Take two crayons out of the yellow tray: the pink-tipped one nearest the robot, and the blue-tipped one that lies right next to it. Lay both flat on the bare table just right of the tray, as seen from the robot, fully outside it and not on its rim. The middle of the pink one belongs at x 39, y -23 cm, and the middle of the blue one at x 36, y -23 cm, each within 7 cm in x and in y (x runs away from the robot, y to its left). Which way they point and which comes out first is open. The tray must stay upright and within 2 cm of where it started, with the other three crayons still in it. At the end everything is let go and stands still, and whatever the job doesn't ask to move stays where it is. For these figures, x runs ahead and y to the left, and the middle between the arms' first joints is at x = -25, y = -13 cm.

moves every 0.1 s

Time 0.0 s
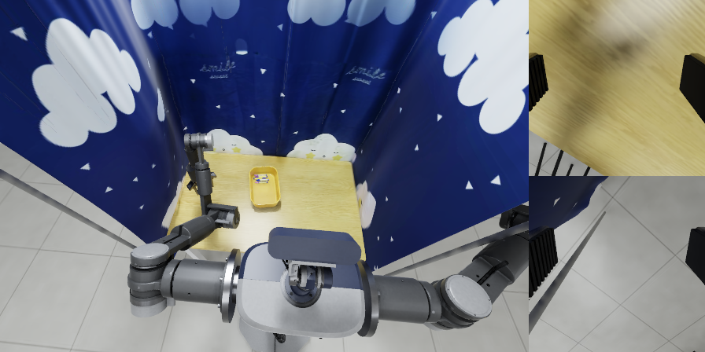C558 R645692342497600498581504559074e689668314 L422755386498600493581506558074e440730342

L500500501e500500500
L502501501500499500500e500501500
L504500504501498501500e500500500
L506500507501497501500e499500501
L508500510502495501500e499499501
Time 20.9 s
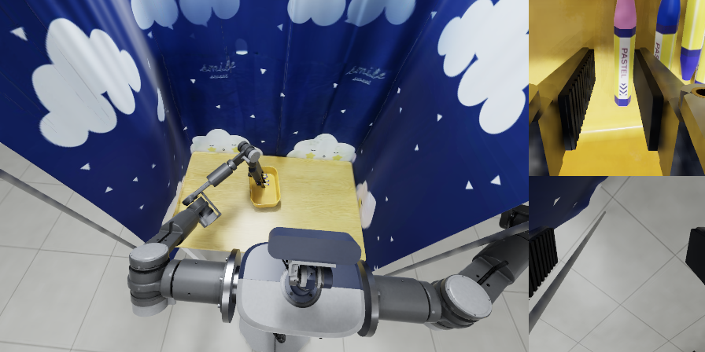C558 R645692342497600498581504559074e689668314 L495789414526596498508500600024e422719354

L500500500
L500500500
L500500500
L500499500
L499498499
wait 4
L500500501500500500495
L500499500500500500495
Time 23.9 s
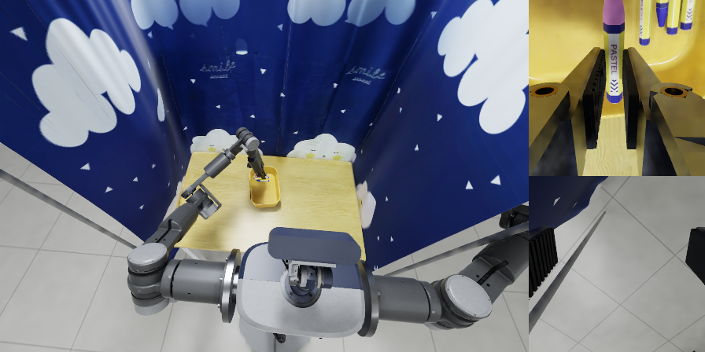C558 R645692342497600498581504559074e689668314 L495767414526597498508500600010e422711359

L515500501502500500491
L515500501
L514500501502500500491
L515499501
L515500500
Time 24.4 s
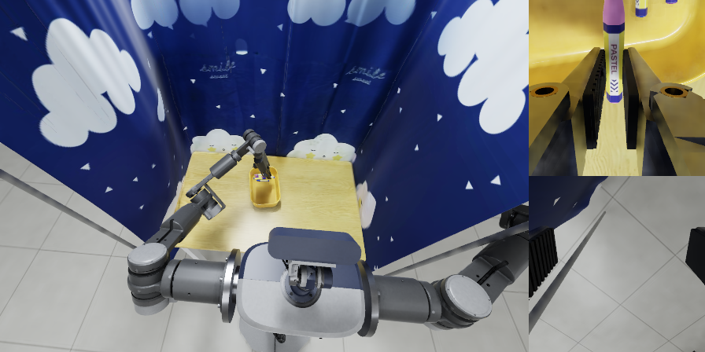C558 R645692342497600498581504559074e689668314 L504767414526597501508497600010e427710359

L514500500501500500491
L514499501502500500491e503495503
L515500501502500499491e502493503
L513500502502500500491
L513500501
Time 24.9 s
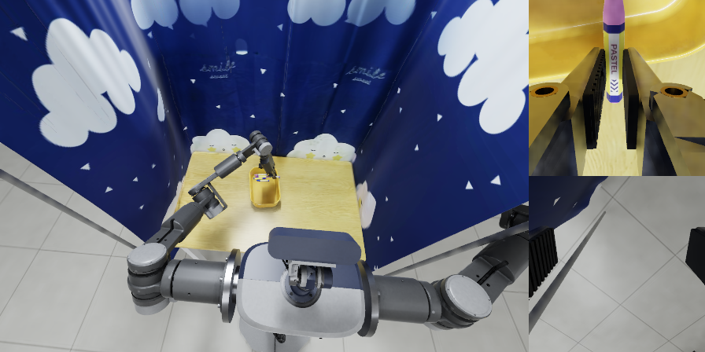C558 R645692342497600498581504559074e689668314 L511767415527596504508494600010e430708360

L515499501502501500491
L515499501
L515500500501500500491
L514500501
L514500501502500500491
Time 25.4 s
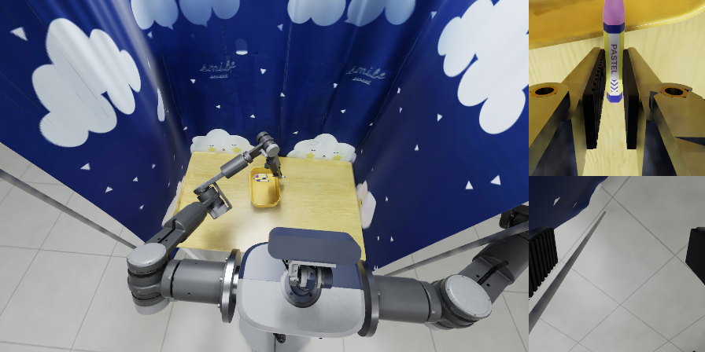C558 R645692342497600498581504559074e689668314 L518767415527596506508491599010e436707360

L514499501e506495501
L515500500502500500491e507494502
L514499502
L515500501501501500491
L515499501502500499491
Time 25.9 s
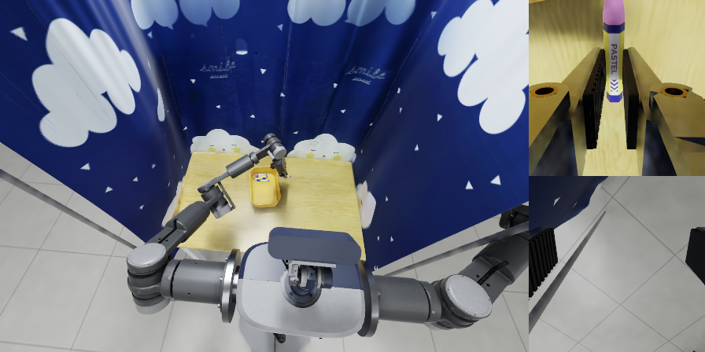C558 R645692342497600498581504559074e689668314 L526767416527596509508488599010e441704360

L515499501
L514500500501500500491
L514500500502501500491
L514500501
L514501501502500500491
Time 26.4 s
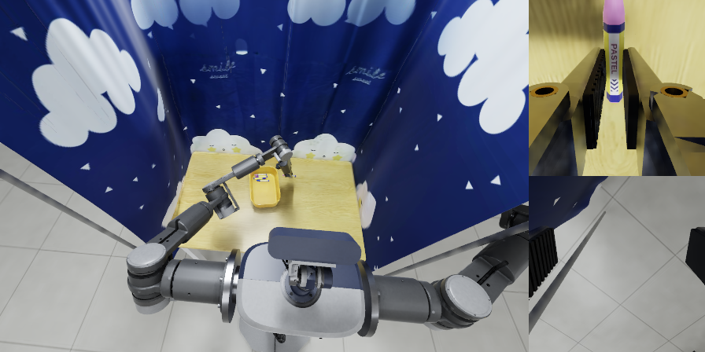C558 R645692342497600498581504559074e689668314 L533767417527595512508485599010e446703359

L515500501
L515501500502500500491
L515501501
L515501500502500500491
L514500500
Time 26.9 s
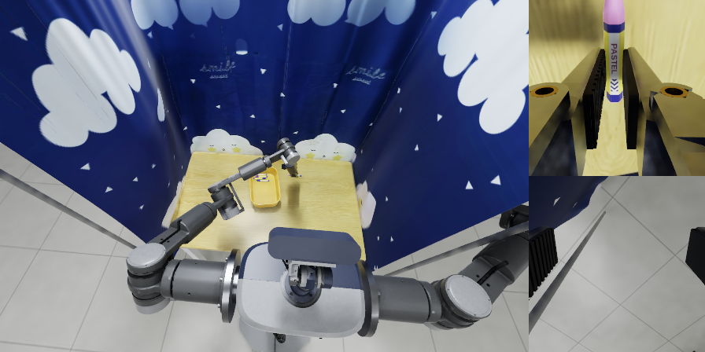C558 R645692342497600498581504559074e689668314 L540768417527595516507482598010e452702358

L511505499
L509509500
L509511501501500500491
L509511500
L509512499
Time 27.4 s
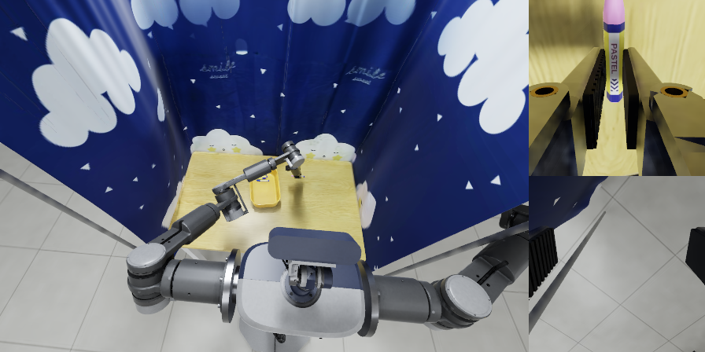C558 R645692342497600498581504559074e689668314 L545772418527595517507480598010e456701356

L509512500501500500491
L508511500
L507509499
L502508500
L500509500
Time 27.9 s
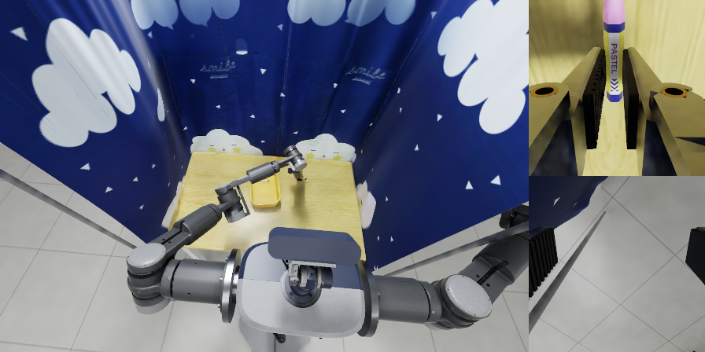C558 R645692342497600498581504559074e689668314 L548777418527594518507479598010e459701355

L500510500
L500510500
L500509500
L500508499
L499506500
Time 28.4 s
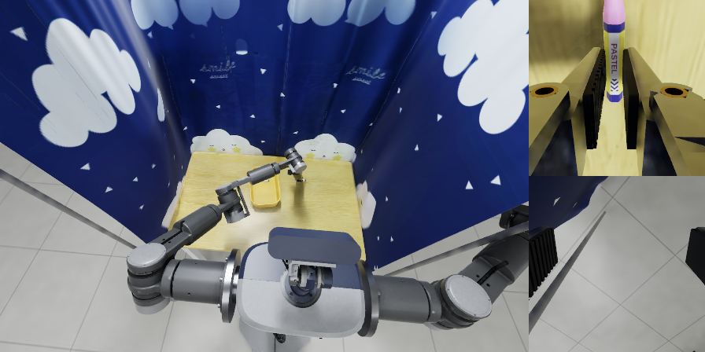C558 R645692342497600498581504559074e689668314 L548781419527594519507479597010e459701355

L500506500
L500506500
L500505500
L500504500
L500504500
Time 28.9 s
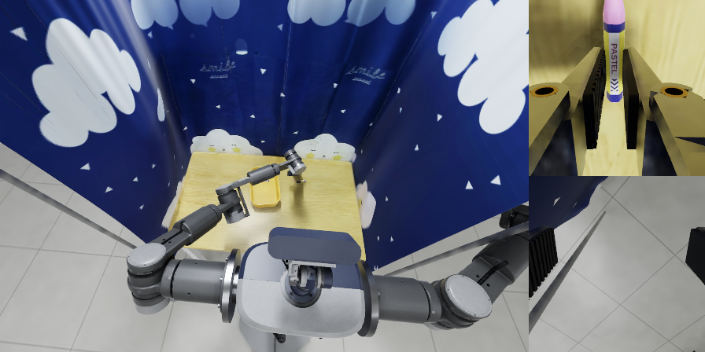C558 R645692342497600498581504559074e689668314 L548784419527594519507479597010e459701355

L500504500
L500503500
L500503499
L500502500
L500502500
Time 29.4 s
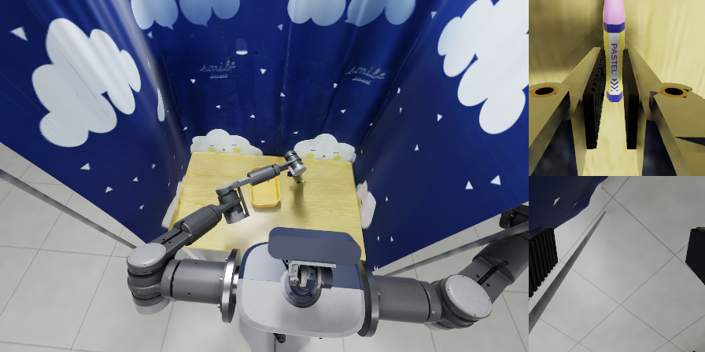C558 R645692342497600498581504559074e689668314 L548786419527594519507479597010e459701355

L500502500
L500503500
L500503500
L500503499
L500503499
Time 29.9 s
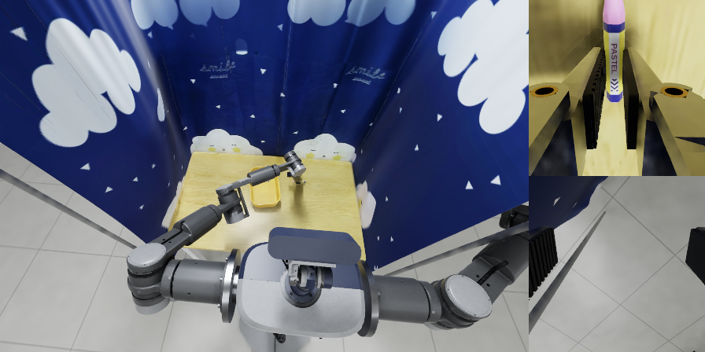C558 R645692342497600498581504559074e689668314 L548787419527594519507479597010e459702355

L500503500
L500502500
L500502500
hold
hold
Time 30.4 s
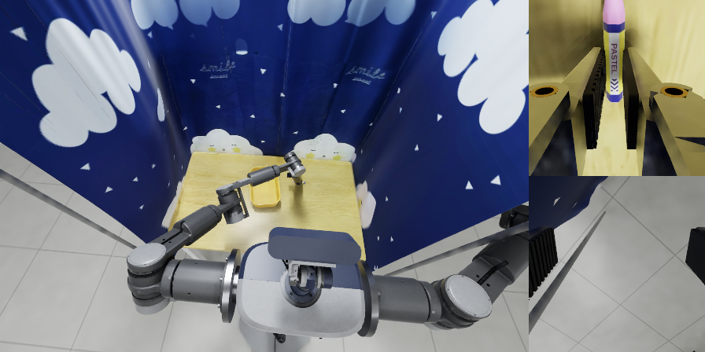C558 R645692342497600498581504559074e689668314 L548788419527594519507479597010e459702355

hold
hold
L500500500500500500514
L500500500500500500512
L500500500500500500511
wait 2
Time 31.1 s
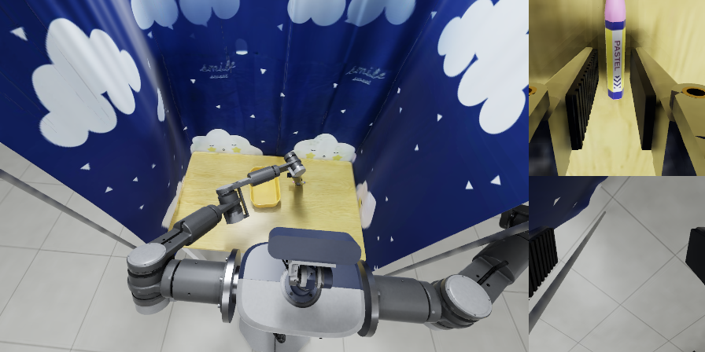C558 R645692342497600498581504559074e689668314 L548788419527594519507479597020e459701355

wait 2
L500479500
L500458500
L489452503
L476457504499500500500e480505506
L476476505e487510501
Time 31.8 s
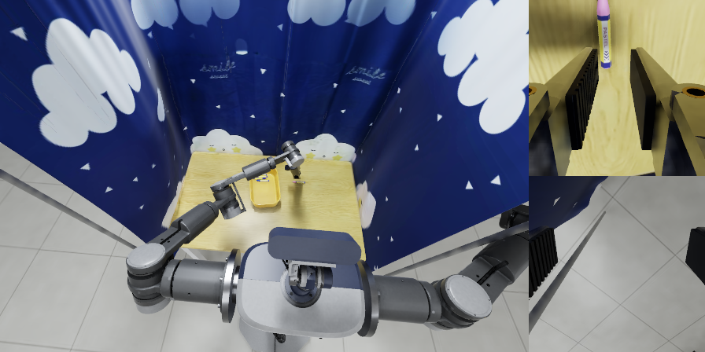C558 R645692342497600498581504559074e689668314 L543769418527595518508480598020e454699358

L487490501498499498500
L486499500497499500500
L485499502497499500500
L485498501
L484498501498499500500
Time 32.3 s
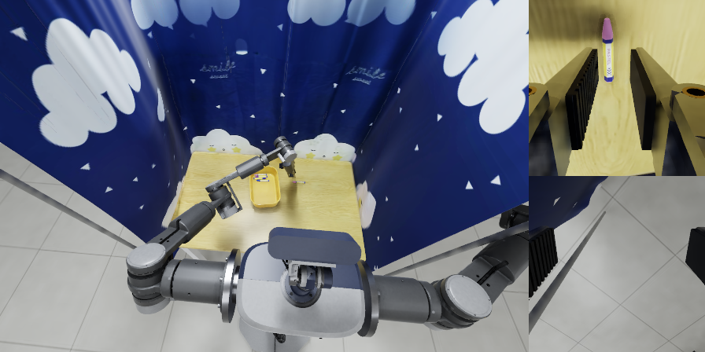C558 R645692342497600498581504559074e689668314 L537768418527595514507483598020e449701359

L485499501
L486499502498500500500
L485500502498500500500
L485500502498499500500
L484500501
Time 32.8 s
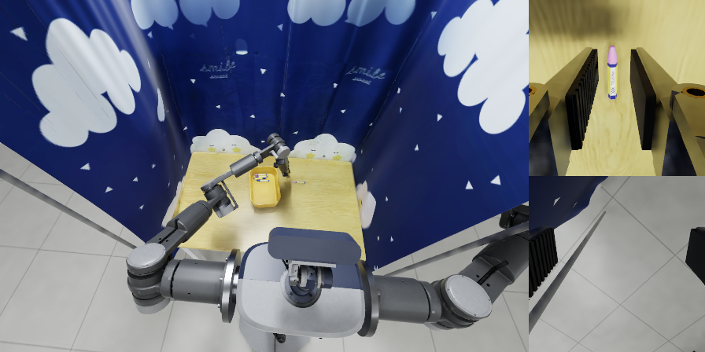C558 R645692342497600498581504559074e689668314 L528768419527596510506488599020e443702360

L485500501498499501500
L485500501
L485500502498499500500
L491500501
L491500501
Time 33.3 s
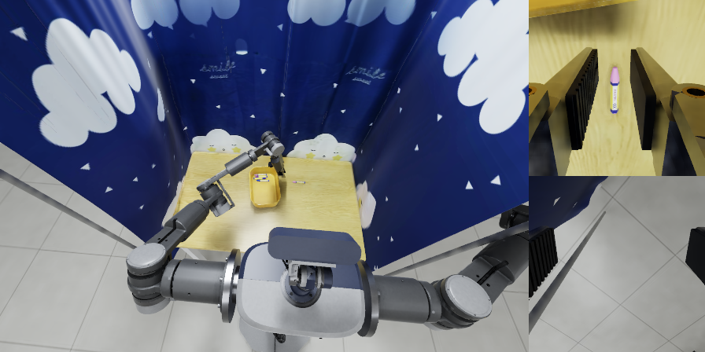C558 R645692342497600498581504559074e689668314 L523768419527596508505491599020e439703361

L488500501499500500500
L485500501
L485500501498499500500
L484501501
L485500501498500500500
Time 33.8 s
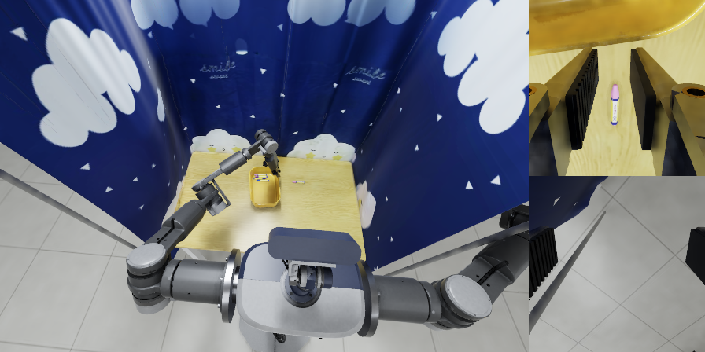C558 R645692342497600498581504559074e689668314 L516768419527596506504493600020e434703361

L485500501498500500500
L491500502
L491504501499499500500
L489507500
L487508501498499500500
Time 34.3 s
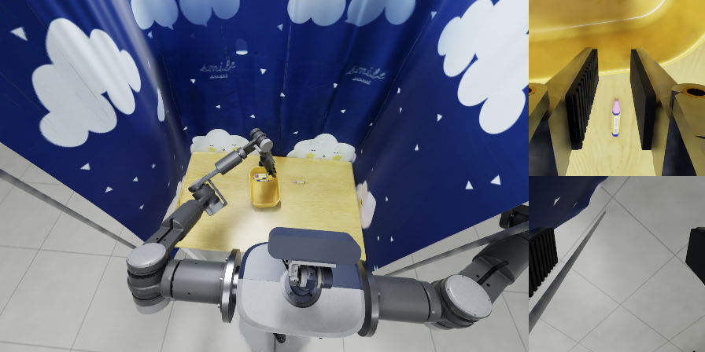C558 R645692342497600498581504559074e689668314 L510769420527596503504496600020e430704361

L487508501e491498502
L487507501498500501500e491498502
L486507501
L489506501499499500500
L493505501
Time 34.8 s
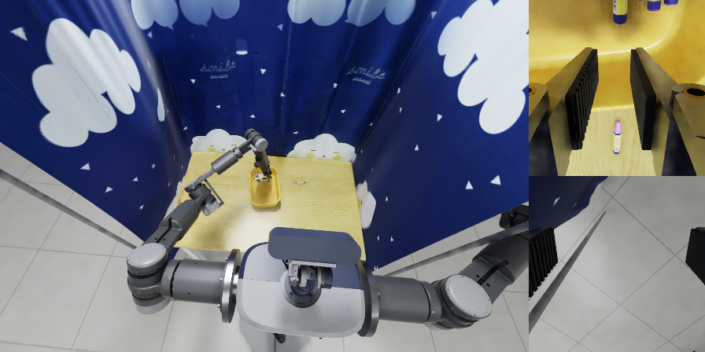C558 R645692342497600498581504559074e689668314 L504773420526597500503499600020e427705362

L497506500
L499508500
L498509500
L498509499
L499508499
